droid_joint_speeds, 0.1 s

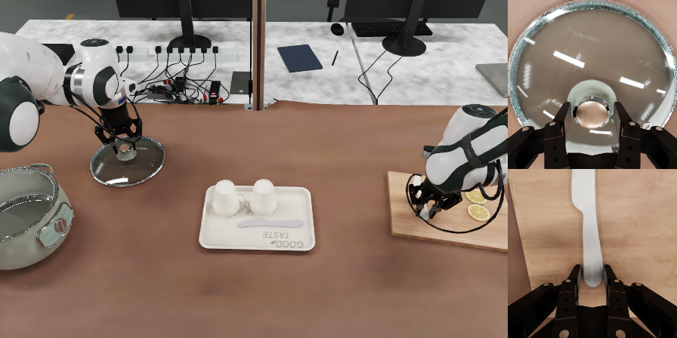R joints -5 15 12 -141 -5 157 22, 480 -458 27, 1 2 -100, -19 -98 -2, 32. L joints -19 43 12 -88 -10 130 -26, 696 425 59, -1 1 -100, 38 -93 -1, 50. Camera -208 6 874, 71 1 -71, 2 -100 0

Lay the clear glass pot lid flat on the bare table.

[0.00, -0.01, -0.01, -0.03, -0.01, 0.04, 0.01, 1.00, 0.00, -0.01, 0.00, -0.01, 0.00, -0.01, 0.00, 0.11]
